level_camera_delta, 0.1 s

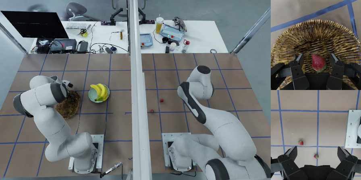R 375 924 439, 1 100 -1, 4 -1 -100, 85. L -584 1211 551, 0 100 0, 95 0 -30, 57. Camera 1244, 2 88 47, 100 -2 0

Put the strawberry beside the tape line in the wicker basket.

L500499498500500500501
